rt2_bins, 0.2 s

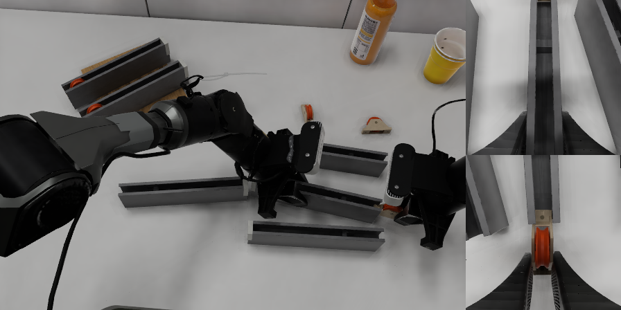R 288 -258 51, 1 26 -97, 98 -20 -4, 13. L 314 -103 31, -11 -61 -78, -99 14 3, 21. Camera 25 -23 687, 47 5 -88, 10 -100 0

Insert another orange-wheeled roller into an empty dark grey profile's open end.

0 129 128 127 127 126 134 255 128 128 128 128 128 128 255
